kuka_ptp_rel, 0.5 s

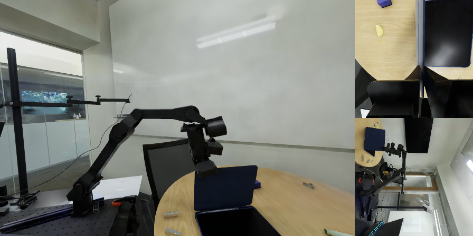R joints -90 129 127 -78 -13 -9, 473 39 183, 17 22 -96, 19 -96 -19, 2. Camera 433 -491 436, -10 99 -7, 99 10 -4

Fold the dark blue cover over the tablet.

PTP_REL {A1 -3.49, A2 2.07, A3 1.87, A4 -0.59, A5 -0.58, A6 -3.57}
GRIP(0.0)
